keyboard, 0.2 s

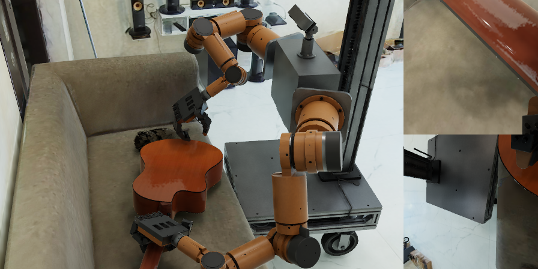R -15 1118 1645, 49 87 2, 76 -42 -50, 75, tips -94 -68 154, -121 -145 151, -98 -165 148, -37 -90 42, -19 -109 34. L -166 1226 1079, -16 98 -9, -98 -15 16, 28, tips -96 79 144, -100 118 142, -66 122 142, -37 90 38, -18 109 35. Camera 1279, 0 56 83, 100 0 0

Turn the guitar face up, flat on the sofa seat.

R> a1 r16 s2 x1 L> a6 r19 w5 k1 e1 j6 x1 thumb 1 0 -1 index 5 -4 3
